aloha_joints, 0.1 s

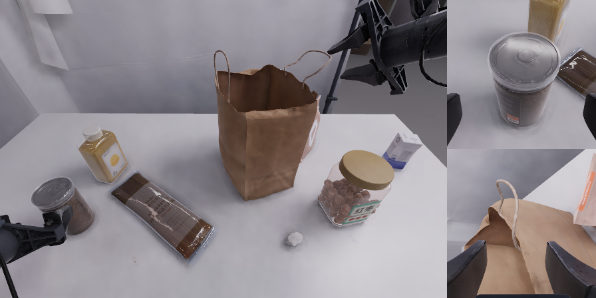R joints 11 88 -78 47 45 8, 430 -210 320, 71 48 -52, -18 -60 -78, 50. L joints 11 36 -5 -12 7 13, 207 351 130, 84 17 -52, 19 -98 0, 100. Camera 10 0 479, 74 3 -67, 3 -100 -2
[0.196, 0.623, -0.084, -0.208, 0.114, 0.220, 1.00, 0.200, 1.539, -1.367, 0.823, 0.793, 0.147, 0.50]

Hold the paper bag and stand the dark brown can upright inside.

[0.103, 0.960, -0.058, -0.215, -0.260, 0.178, 1.00, 0.251, 1.618, -1.407, 0.823, 0.721, 0.194, 0.49]
